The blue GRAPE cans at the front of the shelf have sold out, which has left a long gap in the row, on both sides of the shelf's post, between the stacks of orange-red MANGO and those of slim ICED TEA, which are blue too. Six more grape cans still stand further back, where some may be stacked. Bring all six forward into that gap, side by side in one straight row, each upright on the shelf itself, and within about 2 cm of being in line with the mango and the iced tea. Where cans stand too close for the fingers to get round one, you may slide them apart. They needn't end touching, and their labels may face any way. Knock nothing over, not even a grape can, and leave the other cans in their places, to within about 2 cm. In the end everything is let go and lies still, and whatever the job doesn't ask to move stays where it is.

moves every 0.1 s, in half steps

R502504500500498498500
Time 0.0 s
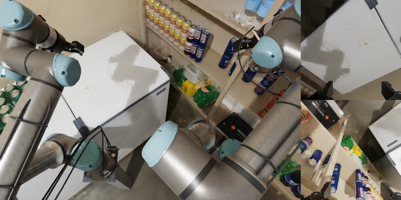C558 R597628391499588548400499501087 L414627390499587550400499499087

R512514503498494494500
R524530507495488486500
R543550509491480477500
R559572513486470467500
R573594516481462457500
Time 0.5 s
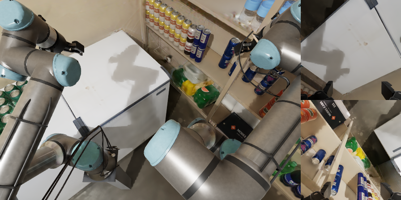C558 R602634392503589545401508493087 L414627390499587550400499499087

R583612515477454449500
R591628515473446444500
R595640512468440438500
R597648506462434434500
R594652500458430432500
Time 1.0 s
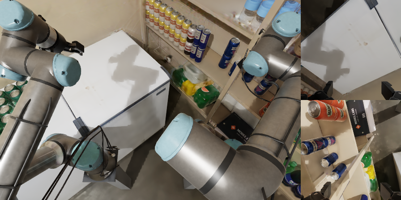C558 R616653394519592535413533463087 L414627390499587550400499499087

R590654493454428431500
R581652483448426431500
R573646474444426431500
R564638462440426431500
R553626453438430436500
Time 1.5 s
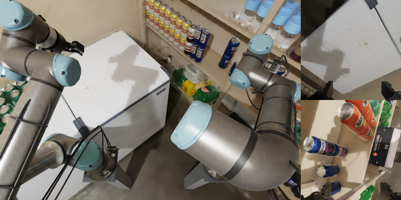C558 R628676392541588522450543425087 L414627390499587550400499499087

R543614445438432438500
R532600438436438442500
R524584432439442448500
R518570431441448451500
R512556431445454457500
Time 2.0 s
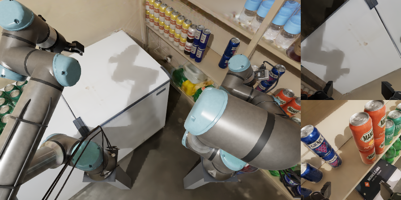C558 R633691383561578512489524404087 L414627390499587550400499499087

R506544436450462463500
R503532442456468469500
R501522450464476474500
R500514464475482481500
R501508476483490489500
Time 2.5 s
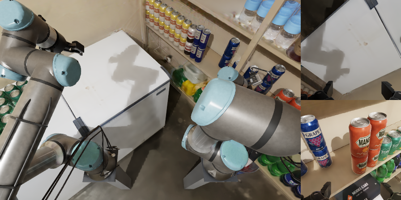C558 R634695375571570507507503400087 L414627390499587550400499499087

R499504486490494495500
R500502492494498496500
hold
hold
hold
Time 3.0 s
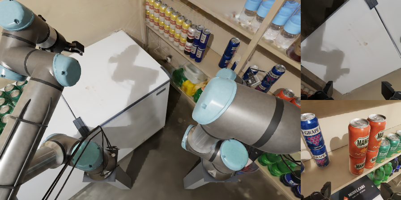C558 R634696373573568505508499400087 L414627390499587550400499499087

hold
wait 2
R509498513502498500500
R531492544504494498500
R565488586504488496500
R606484630506480492500
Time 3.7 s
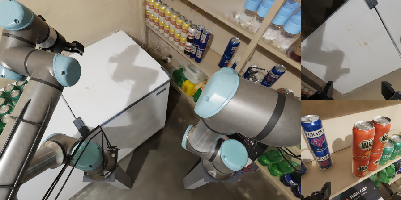C558 R636695376573568507510499400087 L414627390499587550400499499087

R642486662505474486500
R665494676505472482500
R675502672505472478500
R663510649503474478500
R631514612503480482500
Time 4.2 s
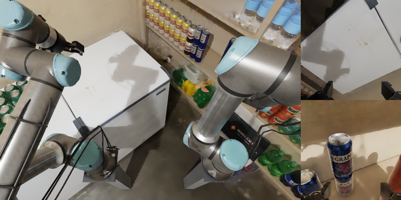C558 R660694402577561519524500403087 L414627390499587550400499499087

R588512573501486488500
R555508543502492492500
R529504522500496496500
R515502511
R508500506
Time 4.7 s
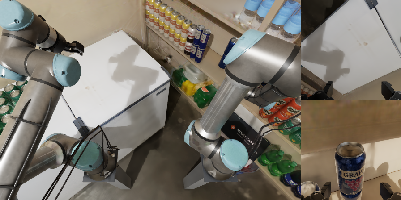C558 R668696409579557523529500404087 L414627390499587550400499499087

R504500502
hold
hold
hold
hold
R508500508500500500490
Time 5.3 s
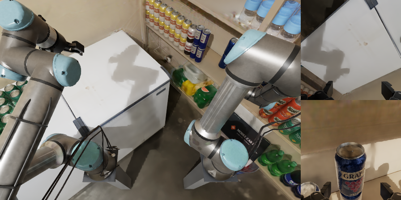C558 R669696409579557523529499404087 L414627390499587550400499499087

R519502513500500500490
R527504520500500500490
R531506522
R527506520
R527506518
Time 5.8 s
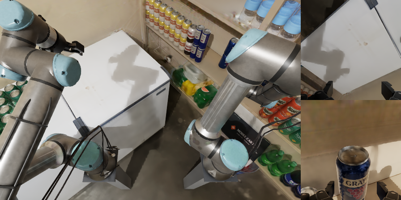C558 R673696412579557523529499404077 L414627390499587550400499499087

R527506516
R527506514
R527504512
R527504510
R525504509
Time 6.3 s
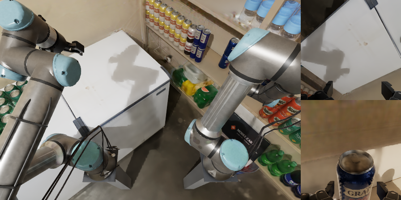C558 R677697414579557523529499404077 L414627390499587550400499499087

R520504507
R518504507
R516504507
R514504505
R510504503500500500460
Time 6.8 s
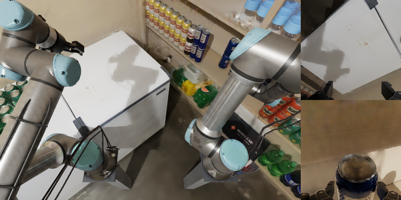C558 R680697415579557523529499404077 L414627390499587550400499499087

R508502502500500500460
R504502502500500500460
hold
R500500502500500500460
R500498500500500500460
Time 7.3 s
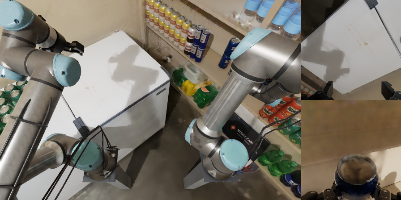C558 R680697416579557523529500404062 L414627390499587550400499499087

R500486500500500500460
R500474500500500500460
R500472500
R500474500
R500482500
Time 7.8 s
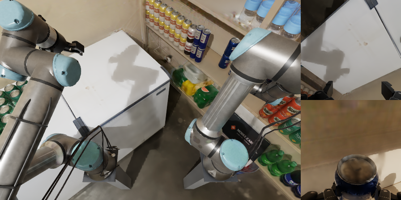C558 R680695416579557523529499404062 L414627390499587550400499499087

R500488500
R500492500
R500494500
hold
hold
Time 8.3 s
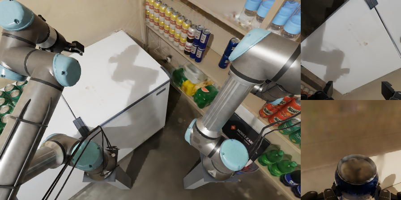C558 R680693416579557523529500404062 L414627390499587550400499499087

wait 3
R491502490500502500490
R483502483500506500490
R474502473500508500490
R470500468500510500490
R466502466500510500490
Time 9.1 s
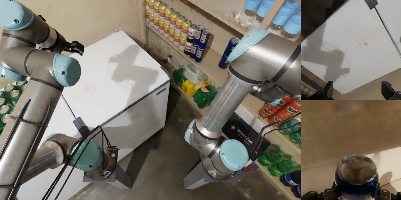C558 R678693413579557521526500403062 L414627390499587550400499499087

R466502464500512500490
R464502462500512500490
R464500462500512500490
R470500470500510500490
R472504470500510500490
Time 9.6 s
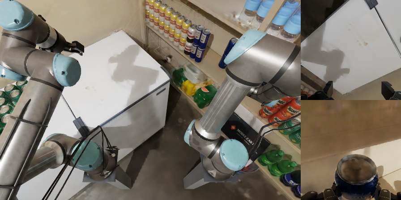C558 R673693408581557517520500402062 L414627390499587550400499499087

R472510470498510500490
R470514468498512500490
R474512471498510500490
R474518471500512500490
R474522471500512500490
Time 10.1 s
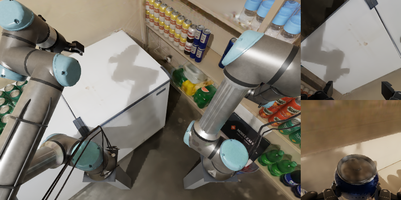C558 R669695403582557512515500401062 L414627390499587550400499499087

R474526471500512500490
R474532471500514502490
R479526477500510502490
R481530479500510502490
R481534479498510500490
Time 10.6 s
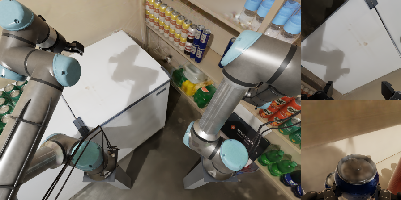C558 R666698400582557507509500400062 L414627390499587550400499499087

R481538479498510500490
R479540479498510500490
R479542479500510500490
R481544479500512500490
R485544479500514500490
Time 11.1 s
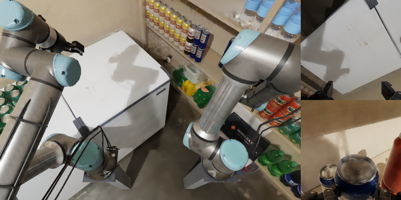C558 R663704397582557503503500400062 L414627390499587550400499499087

R487546479500516500490
R489538481498514500490
R495538480498516500490
R499540478498520500490
R505540478500522500490
